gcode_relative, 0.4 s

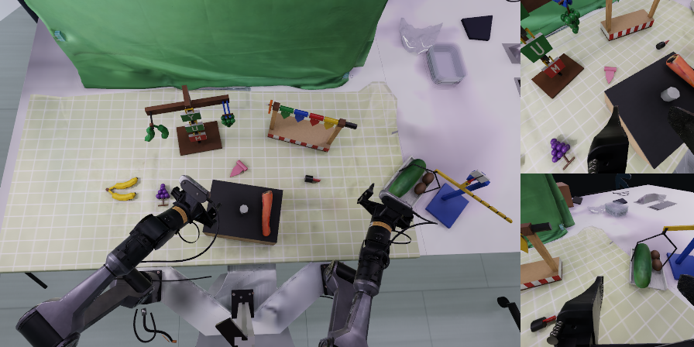R 218 -431 182, 74 -49 -46, -55 -84 0, 99. L 222 91 188, 49 -46 -74, -68 -74 1, 63. Camera 22 1 1045, 30 -7 -95, -4 -100 6

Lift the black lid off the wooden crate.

T1 G91 G1 X-0.4 Y-0.5 Z0.0
T2 G91 G1 X-6.8 Y-49.1 Z-14.4 A4.4 B4.1 C-6.4 S63.1
